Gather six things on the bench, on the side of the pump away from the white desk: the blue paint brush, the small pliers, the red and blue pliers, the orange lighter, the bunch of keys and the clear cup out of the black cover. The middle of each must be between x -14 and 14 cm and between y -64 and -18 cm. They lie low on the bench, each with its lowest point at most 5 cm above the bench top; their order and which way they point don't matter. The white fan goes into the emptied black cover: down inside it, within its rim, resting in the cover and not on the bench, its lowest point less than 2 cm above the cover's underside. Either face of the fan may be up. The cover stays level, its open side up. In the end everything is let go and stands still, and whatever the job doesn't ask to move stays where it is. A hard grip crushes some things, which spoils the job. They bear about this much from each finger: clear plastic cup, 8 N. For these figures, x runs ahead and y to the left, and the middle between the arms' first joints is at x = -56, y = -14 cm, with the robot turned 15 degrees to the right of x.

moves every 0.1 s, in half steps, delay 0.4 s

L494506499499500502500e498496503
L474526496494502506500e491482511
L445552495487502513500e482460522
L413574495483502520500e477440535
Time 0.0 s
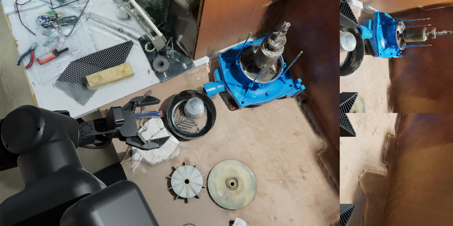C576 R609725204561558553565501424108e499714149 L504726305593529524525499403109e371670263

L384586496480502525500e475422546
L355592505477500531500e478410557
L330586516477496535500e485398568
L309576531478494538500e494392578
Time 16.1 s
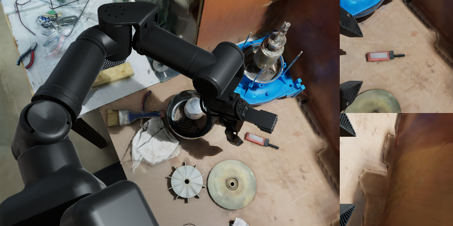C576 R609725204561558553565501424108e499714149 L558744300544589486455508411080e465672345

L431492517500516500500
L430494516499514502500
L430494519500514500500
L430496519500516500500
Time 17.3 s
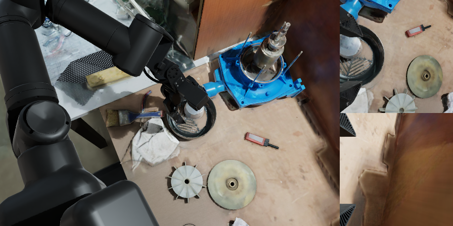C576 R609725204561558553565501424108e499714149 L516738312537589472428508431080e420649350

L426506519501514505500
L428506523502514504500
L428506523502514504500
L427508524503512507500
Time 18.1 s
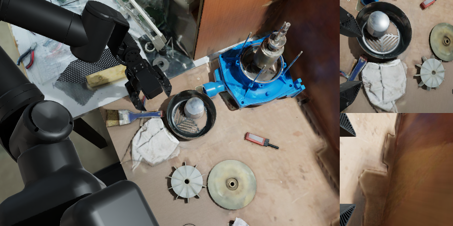C576 R609725204561558553565501424108e499714149 L487739321526591467414506449080e399634340

L428508523504512505500
L426508526506514506500
L430508524505514503500
L429508525507512504500
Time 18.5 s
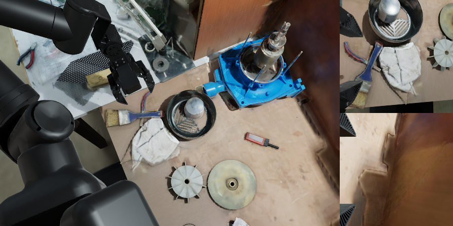C576 R609725204561558553565501424108e499714149 L473739325521592467409506459080e394627334

L427508524507512504500
L430506524507514504500e484488479
L429508525507514504500e486490480
L432506525508514502500
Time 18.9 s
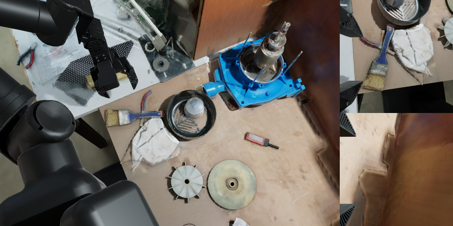C576 R609725204561558553565501424108e499714149 L459740330515594470405505470080e391622330

L431506526507512504500
L430508524507512504500
L429508525510514503500
L430506524510514503500
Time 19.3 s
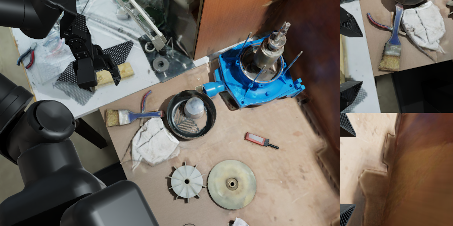C576 R609725204561558553565501424108e499714149 L445742335510596474402505481080e388619326

L432506525511512502500
L429508525511512502500
L432508525511514502500
L434508526511514502500
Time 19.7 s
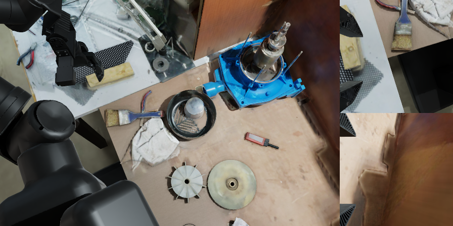C576 R609725204561558553565501424108e499714149 L431743341505598480400504492080e387617322

L432506525511512502500
L433506523511512502500
L435508524512512500500
L435508524513514498500
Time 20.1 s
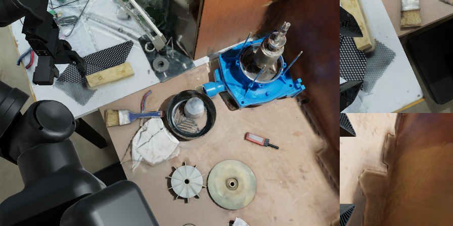C576 R609725204561558553565501424108e499714149 L417745346503599488400503504080e384615318

L433508523512512500500
L433508523512512500500
L434508526513512498500
L434508526514512497500
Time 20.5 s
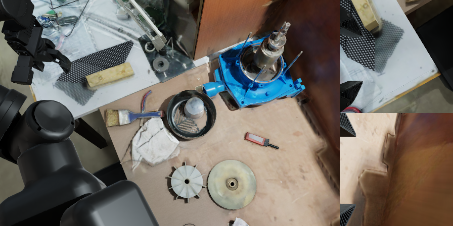C576 R609725204561558553565501424108e499714149 L403746352502600498401502515080e382615314

L434510526514512497500
L432510525514512497500
L438510522513512498500
L460506513507506500500
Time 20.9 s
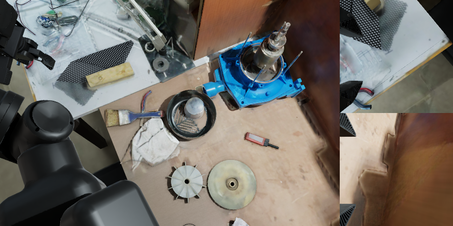C576 R609725204561558553565501424108e499714149 L390748358504600507403502526080e379616309

L469506509507504497500
L467506513507506497500
L464506509505504499500
L476504509505504499500
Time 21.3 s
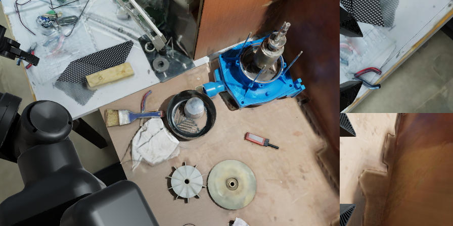C576 R609725204561558553565501424108e499714149 L379749362506599515406501533080e376618306

L480504507505504499500
L481504505
L484504504503502499500
L486502503
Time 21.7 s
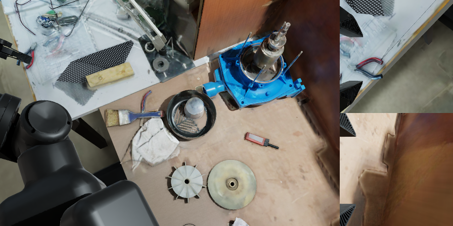C576 R609725204561558553565501424108e499714149 L373750365509598520407501538080e375619304

L486502503503502499500
L485502505503504499500
L490502501
L496502500
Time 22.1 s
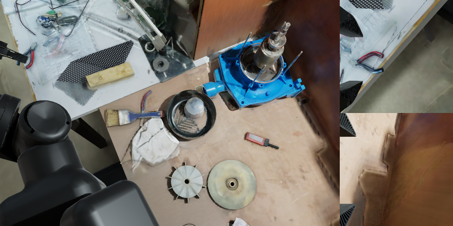C576 R609725204561558553565501424108e499714149 L370750366510597522408500540080e374620303

hold
hold
hold
hold
